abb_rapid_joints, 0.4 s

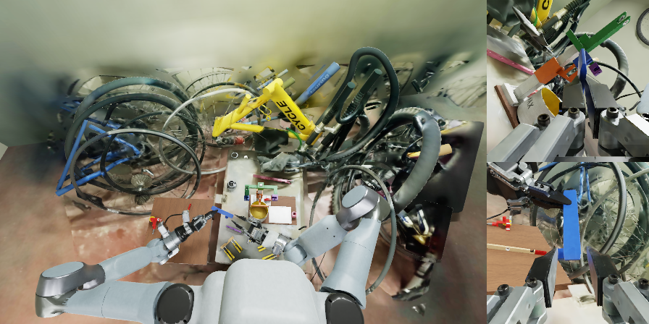R joints -154 -63 55 124 28 25 66, 310 94 170, 47 88 -7, 83 -42 37, 28. L joints 160 1 -66 -112 -116 -26 56, 336 181 194, 59 -81 7, -51 -31 80, 5. Camera 79 34 1187, 46 3 -89, 5 -100 -1
T_ROB_R: MoveAbsJ [-154.5,-63.4,55.0,124.1,28.3,25.2,65.7], vmax, fine, tool0;
T_ROB_R: g_MoveTo 28.1;
T_ROB_L: MoveAbsJ [160.2,1.5,-65.7,-112.1,-115.7,-26.2,56.0], vmax, fine, tool0;
T_ROB_L: g_MoveTo 4.6;

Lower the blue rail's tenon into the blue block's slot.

T_ROB_R: MoveAbsJ [-155.4,-65.8,57.4,122.8,31.2,24.4,65.6], vmax, fine, tool0;
T_ROB_R: g_MoveTo 29.5;
T_ROB_L: g_MoveTo 0.0;
